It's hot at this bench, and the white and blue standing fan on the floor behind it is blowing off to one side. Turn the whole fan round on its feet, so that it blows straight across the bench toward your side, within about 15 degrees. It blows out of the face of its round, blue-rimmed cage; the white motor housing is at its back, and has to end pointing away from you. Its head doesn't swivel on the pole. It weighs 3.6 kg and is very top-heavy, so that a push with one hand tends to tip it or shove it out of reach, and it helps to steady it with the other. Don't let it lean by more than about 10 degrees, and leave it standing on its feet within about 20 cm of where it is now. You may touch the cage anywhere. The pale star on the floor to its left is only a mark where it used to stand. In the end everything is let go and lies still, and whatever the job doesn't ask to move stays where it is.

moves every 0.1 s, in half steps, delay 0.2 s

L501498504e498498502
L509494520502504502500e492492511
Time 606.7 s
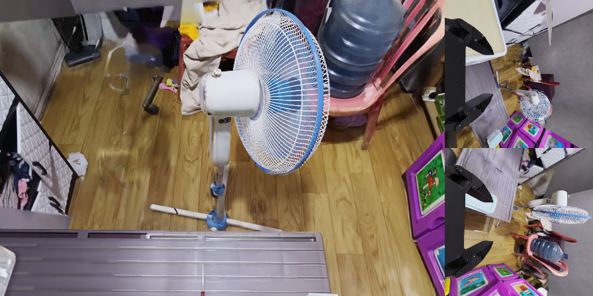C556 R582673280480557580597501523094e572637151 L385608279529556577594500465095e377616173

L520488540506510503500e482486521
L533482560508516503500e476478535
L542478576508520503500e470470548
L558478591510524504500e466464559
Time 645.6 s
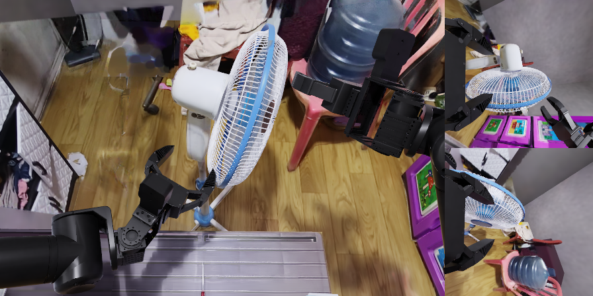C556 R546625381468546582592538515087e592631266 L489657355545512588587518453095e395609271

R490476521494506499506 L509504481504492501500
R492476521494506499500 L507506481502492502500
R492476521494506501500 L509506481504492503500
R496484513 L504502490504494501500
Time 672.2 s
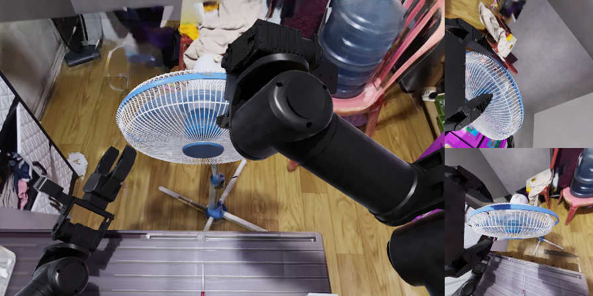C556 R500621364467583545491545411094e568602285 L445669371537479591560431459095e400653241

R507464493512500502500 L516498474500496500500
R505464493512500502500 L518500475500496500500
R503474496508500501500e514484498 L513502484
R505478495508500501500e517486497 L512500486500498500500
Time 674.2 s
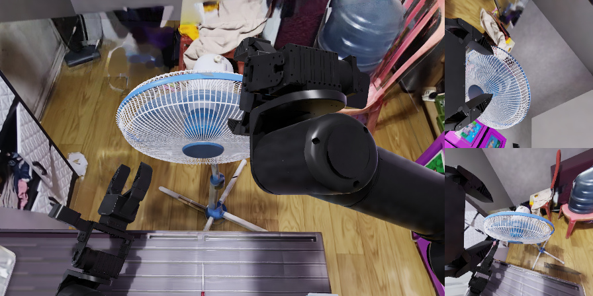C556 R505608355466572560491561422094e579600282 L454667359528479594564431466095e400656234

R505488495506502501500 L509502493
R507488495506502501500 L509500493
R505490497 L509500493
R504492501 L505500497
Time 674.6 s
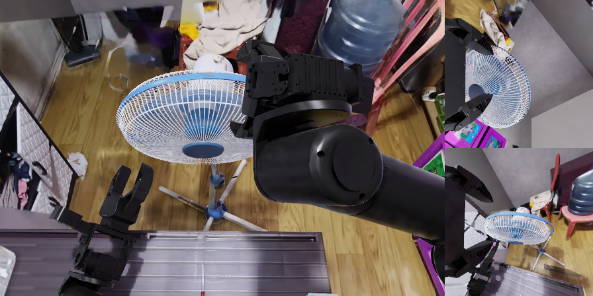C556 R506607354466570562491563423094e580601282 L455667358527479594564431467095e400656234

R502492502
R502494502
R502494502
R502494502
R502496502
R502496502
hold
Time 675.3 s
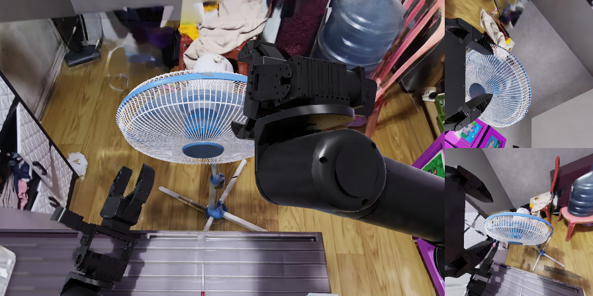C556 R506607353466570563491564424094e581600282 L455667358527479594564431467095e400656234

hold
hold
hold
hold
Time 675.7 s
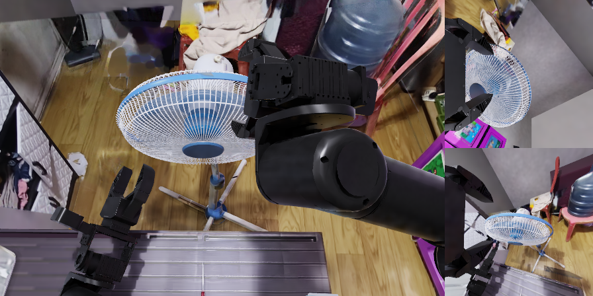C556 R506606354466569564491565424094e581600282 L455667358527480594564431467095e400656234

hold
hold
hold
hold
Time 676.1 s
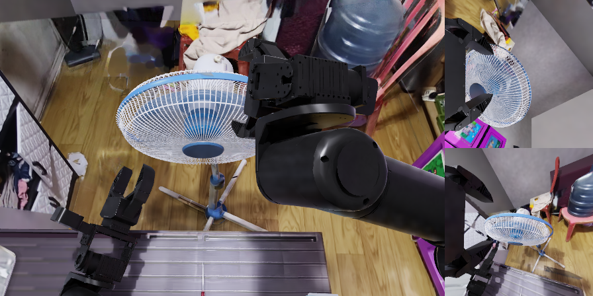C556 R506606354466569564490565424094e581600282 L455667358527480594564431467095e400656234

hold
hold
hold
hold
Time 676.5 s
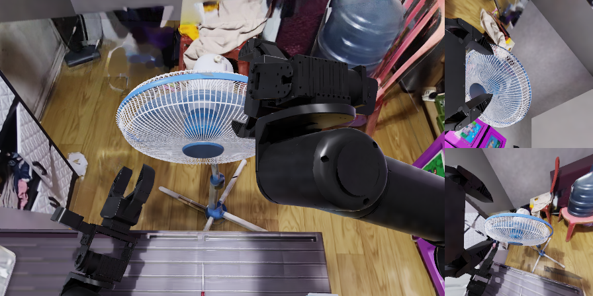C556 R506606354466569564490565424094e581600282 L455667358527480594564431467095e400656234

done
